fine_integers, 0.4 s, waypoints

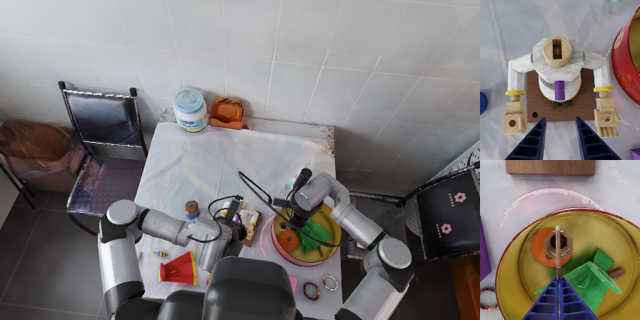R 404 -185 157, -5 15 -99, 98 -20 -8, 4. L 366 31 195, 56 -15 -82, -27 -96 -1, 32. Camera 28 0 1264, 49 3 -87, 11 -99 2
40405,-18539,15677,-23209,-18893,-808,361,36576,3141,19453,28963,-3955,9231,3208

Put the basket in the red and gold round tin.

43261,-19396,11261,-23349,-19418,-1343,20,36576,3141,19453,28969,-3935,9249,3196
